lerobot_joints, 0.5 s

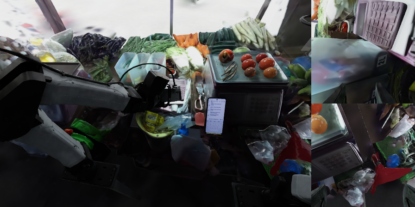R joints -18 79 101 -85 2 0, 267 -403 413, 42 -17 -89, -33 -94 3, 80. L joints -45 91 46 6 -30 52, 349 80 214, 83 -11 -55, -56 -18 -81, 31. Camera -77 3 651, 62 16 -77, 16 -98 -7
{"right_j1.pos": -18.4, "right_j2.pos": 78.7, "right_j3.pos": 100.8, "right_j4.pos": -84.9, "right_j5.pos": 1.7, "right_j6.pos": -0.1, "right_grip.pos": 82, "left_j1.pos": -45.0, "left_j2.pos": 90.9, "left_j3.pos": 45.8, "left_j4.pos": 5.6, "left_j5.pos": -30.4, "left_j6.pos": 52.4, "left_grip.pos": 32}

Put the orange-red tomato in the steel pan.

{"right_j1.pos": -18.7, "right_j2.pos": 77.7, "right_j3.pos": 101.0, "right_j4.pos": -86.4, "right_j5.pos": 0.5, "right_j6.pos": 0.6, "right_grip.pos": 83, "left_j1.pos": -38.0, "left_j2.pos": 71.4, "left_j3.pos": 48.2, "left_j4.pos": -24.5, "left_j5.pos": -16.3, "left_j6.pos": 44.5, "left_grip.pos": 32}
